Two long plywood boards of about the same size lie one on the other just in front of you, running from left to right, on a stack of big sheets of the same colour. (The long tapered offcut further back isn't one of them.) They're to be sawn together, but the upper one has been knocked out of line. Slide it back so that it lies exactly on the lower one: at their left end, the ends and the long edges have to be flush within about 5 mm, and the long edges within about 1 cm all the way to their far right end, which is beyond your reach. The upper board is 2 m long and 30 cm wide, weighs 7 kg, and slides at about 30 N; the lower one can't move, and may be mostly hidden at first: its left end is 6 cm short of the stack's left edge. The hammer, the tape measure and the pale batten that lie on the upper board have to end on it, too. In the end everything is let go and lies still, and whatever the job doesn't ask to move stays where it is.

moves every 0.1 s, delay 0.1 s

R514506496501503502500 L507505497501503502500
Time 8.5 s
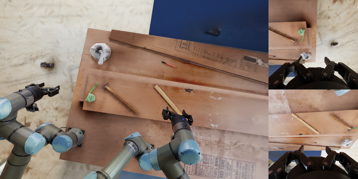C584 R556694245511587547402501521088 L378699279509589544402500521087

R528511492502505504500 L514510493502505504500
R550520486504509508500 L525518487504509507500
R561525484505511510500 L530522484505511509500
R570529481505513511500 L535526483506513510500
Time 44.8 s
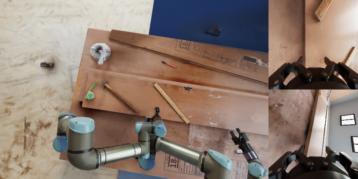C584 R698783202477543587491410543088 L542793232504595530514470594087

R489497501502497500500
R491498501501497499500
R491499501501497500500
R492498501501497500500
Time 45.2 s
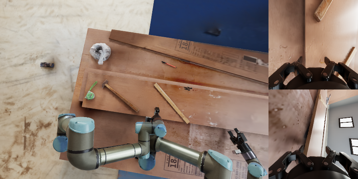C584 R694783203474541587490409540088 L542793232504595530514470594087

R493498502
R493500502501498500500
R493499502
R494497501501497499500
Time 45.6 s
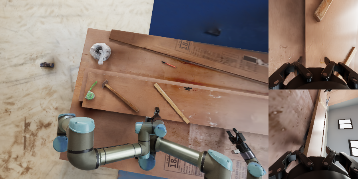C584 R691783203471540587489408538088 L542793232504595530514470594087

R495498501
R496498501
R496500502501499500500
R496498501
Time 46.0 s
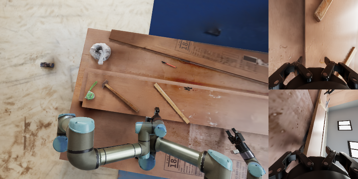C584 R690783203470540587488408538088 L542793232504595530514470594087

R497498501
R497499501500499500500
R498498501
R497498501501498500500
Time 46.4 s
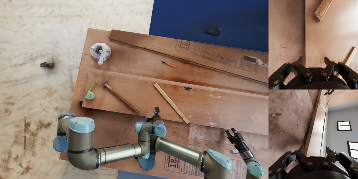C584 R689783203469539587488408537088 L542793232504595530514470594087

R498498501
R497499501
R497500501
R497500501500499500500
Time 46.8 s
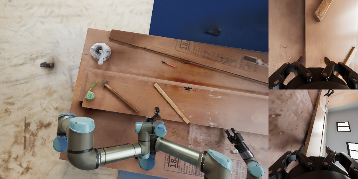C584 R688783204468538587487407536088 L542793232504595530514470594087

R498498501
R497498501
R497499501500498500500
R498498501
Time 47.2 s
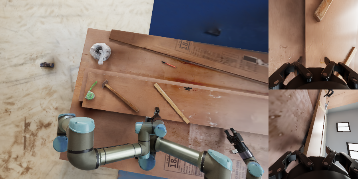C584 R687783204467538587487407536088 L542793232504595530514470594087

R499498501
hold
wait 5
R506499501501500500500 L500500501
R512499501 L500500503
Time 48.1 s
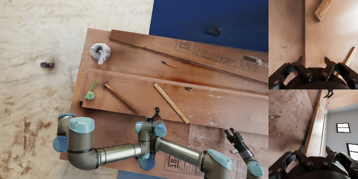C584 R686782204466538586487407535088 L542793232504595530514470594087

R511499503 L500500504
R505500504 L500500505
R500500504 L500499505
R500499503 L500499505
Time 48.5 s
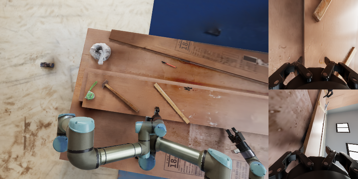C584 R689782205466537586486407535088 L542793233504595530515470594087

R500500502 L500499504
R499500503 L499500503
R499500502 L499500503
R498500503 L498500503
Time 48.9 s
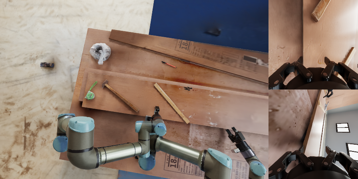C584 R689782206466537586486407535088 L542793234504595530515470594087

R498500504 L497500503
R497500504 L497499504
R497499505 L497498505
R496499506 L497498505
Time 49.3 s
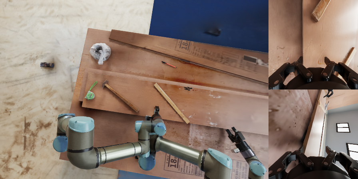C584 R689782206466538586486407535088 L542793235505595529515470594087

R496500507 L496498506
R500500500 L500500500
R500500500
R503501497
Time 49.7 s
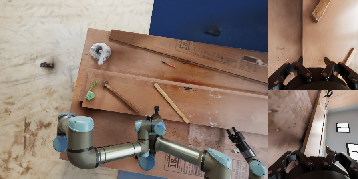C584 R689781205466538586486407535087 L542793235504595529515470594087

R503501498
R502501497
hold
hold
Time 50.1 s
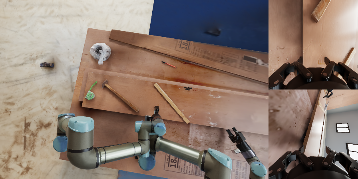C584 R690781205466537586486407535087 L542793235504595530514470594087

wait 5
R500503500
R500506500499500499500
R500508501
R500507502
R501502503
R500502503 L500500501
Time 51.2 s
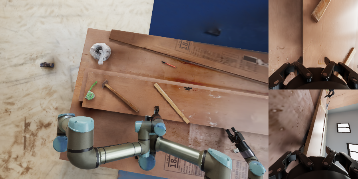C584 R690784205466538586486408535087 L542793235504595530514470594087

R500500503 L500499502
R500499503 L500499502
R500499503 L499499503
R500499502 L499499504
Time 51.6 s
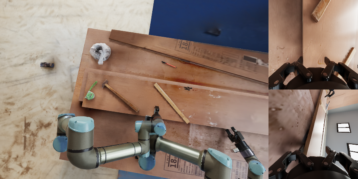C584 R690784206466538586486408535087 L542793235504595530515470594087

R500499501 L499499504
L499499504
L499499503
L499499503
L499499503
L499499503
L499499503
L499499504
L499499503
L499499503
L499499503
L499499503
L499499503
R499498502 L499499504
R499498502 L499499503
R499498503 L499498503
R499498503 L499498503
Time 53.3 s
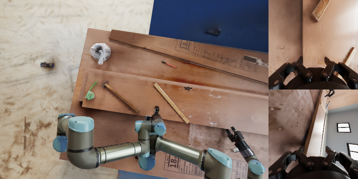C584 R690784206466538586486408535088 L542793235504595529515470594087

R499498503 L499498504
R499497504 L499498505
R499497504 L499498505
R499497505 L499498505
R499497505 L498498505
R499497505 L498498506
R498497505 L498498506
R498497505 L498498506
R498498505 L498498507
